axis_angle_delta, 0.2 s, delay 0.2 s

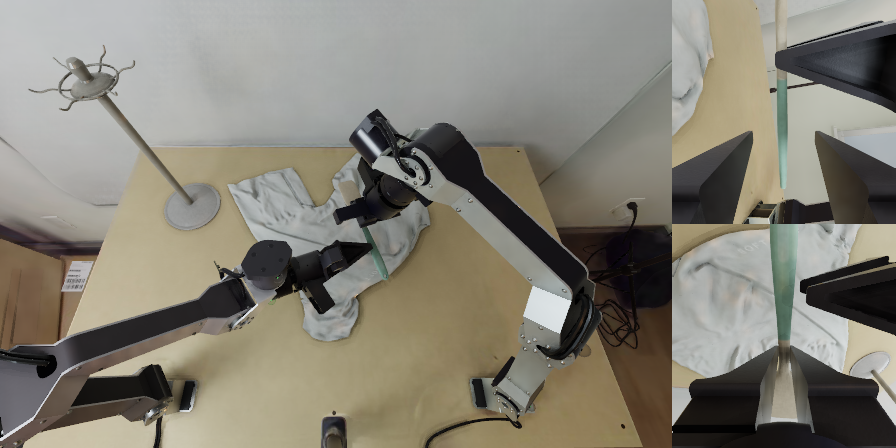R 303 -56 211, 15 25 -96, -40 90 18, 10. L 243 -51 197, 40 -90 -19, -13 -27 95, 47. Camera 41 3 702, 46 -1 -89, 0 -100 1

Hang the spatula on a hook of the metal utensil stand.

right position: 0.0 0.0 0.0; gripper: 0.0
left position: 0.7 -1.4 -0.5; rotation: 0.10 0.13 0.99 0.2; gripper: 4.6
